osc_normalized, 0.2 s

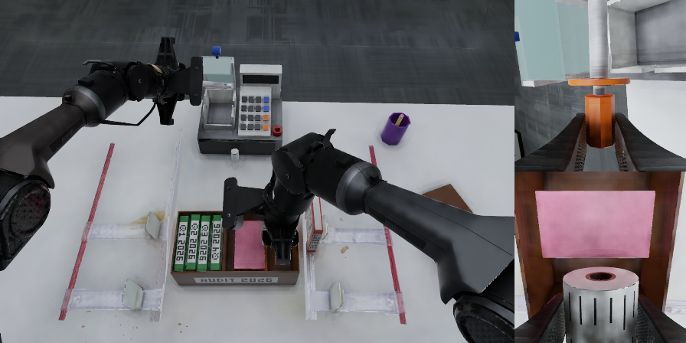R 261 -74 115, -1 1 -100, 100 0 -1, 46. L 574 112 160, 70 -23 -68, -68 8 -73, 19. Camera 13 -38 692, 54 0 -84, 0 -100 0

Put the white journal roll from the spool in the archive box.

[-0.003, 0.001, 0.002, 0.000, 0.000, 0.000, 0.29, 0.013, -0.026, -0.017, -0.067, 0.188, 0.021, 0.90]
